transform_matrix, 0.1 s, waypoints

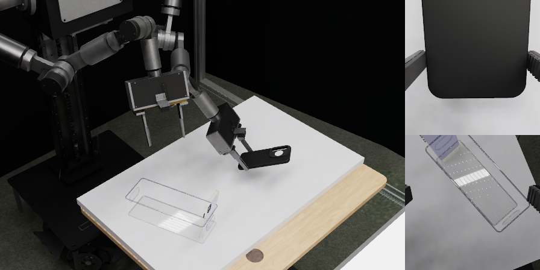R 570 -50 264, 40 -14 -91, -34 -94 0, 92. L 628 221 69, 47 34 -81, 59 -81 0, 78. Base. Camera 1604 -826 1300, -59 52 -62, 66 75 0
right matrix: 0.850 -0.342 0.400 0.570 -0.311 -0.940 -0.142 -0.050 0.424 -0.003 -0.906 0.264; gripper: 0.092
left matrix: 0.656 0.589 0.472 0.628 0.480 -0.808 0.341 0.221 0.583 0.003 -0.813 0.069; gripper: 0.078
base: 0.000 0.000 0.000

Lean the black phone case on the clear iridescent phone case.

right matrix: 0.850 -0.334 0.408 0.570 -0.303 -0.943 -0.139 -0.050 0.431 -0.006 -0.902 0.264
left matrix: 0.633 0.588 0.503 0.621 0.462 -0.809 0.363 0.212 0.621 0.003 -0.784 0.074; gripper: 0.037
base: 0.000 0.001 0.000
